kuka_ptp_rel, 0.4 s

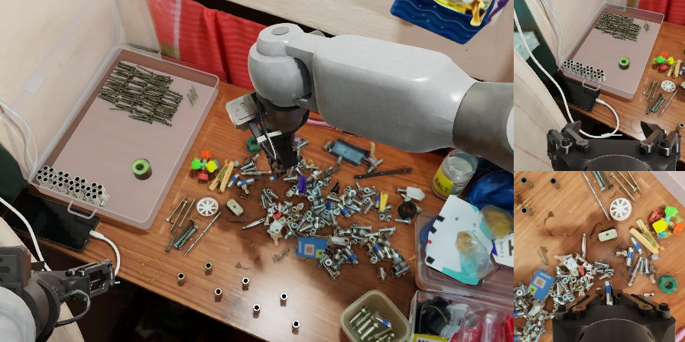R joints 51 71 -102 71 43 -23 -66, 570 -100 71, 0 0 -100, 97 26 0, 9. L joints 97 21 -72 -135 -147 30 -59, 420 225 194, 57 -6 -82, -14 -99 -3, 89. Camera 125 22 914, 48 -9 -87, -19 -98 0

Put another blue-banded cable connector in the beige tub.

R: PTP_REL {A1 0.39, A2 -0.72, A3 -0.26, A4 1.09, A5 -0.10, A6 0.05, A7 0.30}
R: GRIP(0.0)
